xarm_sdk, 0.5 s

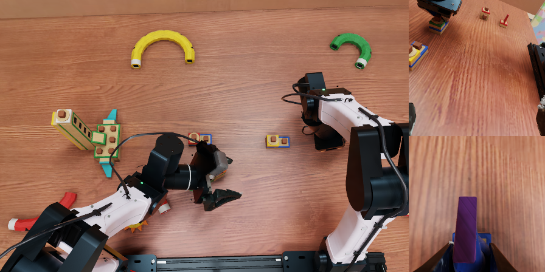R 318 -320 31, -2 -52 -85, -100 1 1, 27. L 198 -33 119, 3 -94 -35, -94 -14 31, 92. Camera 19 24 908, 34 1 -94, -2 -100 -1
right.set_servo_cartesian([318.2, -319.9, 31.3, 179.1, -31.6, -89.9])
right.set_gripper_position(254)
left.set_servo_cartesian([197.5, -32.6, 119.1, 139.0, -62.3, -43.6])
left.set_gripper_position(848)

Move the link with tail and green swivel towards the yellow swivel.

right.set_gripper_position(539)
left.set_servo_cartesian([196.4, -31.4, 115.5, 138.9, -61.9, -43.9])
left.set_gripper_position(850)
